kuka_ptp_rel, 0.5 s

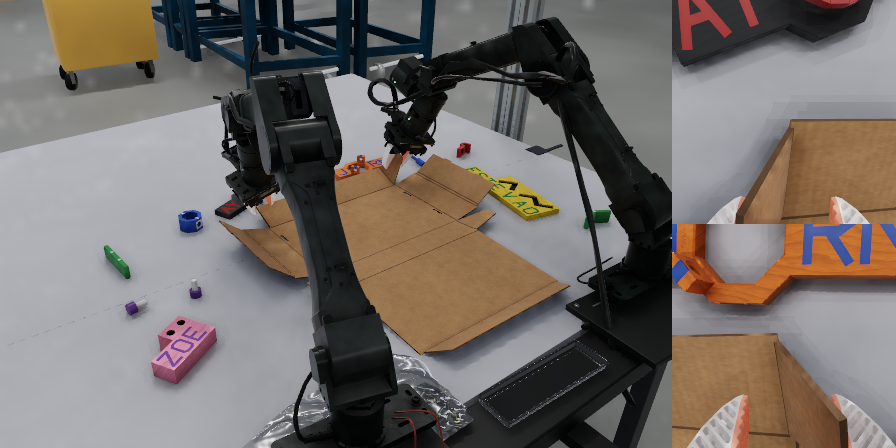R joints 6 138 112 -41 -13 11, 551 -205 47, 36 24 -90, -1 -96 -26, 33. L joints -11 138 114 -42 7 -20, 541 130 52, 36 -21 -91, 3 -97 24, 33. Camera -404 589 625, 71 -48 -51, -56 -83 0

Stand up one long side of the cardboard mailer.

R: PTP_REL {A1 4.91, A2 4.73, A3 10.97, A4 -9.66, A5 9.28, A6 1.03}
R: GRIP(31.7)
L: PTP_REL {A1 -3.75, A2 7.60, A3 16.15, A4 -13.29, A5 -7.14, A6 -0.79}
L: GRIP(26.9)
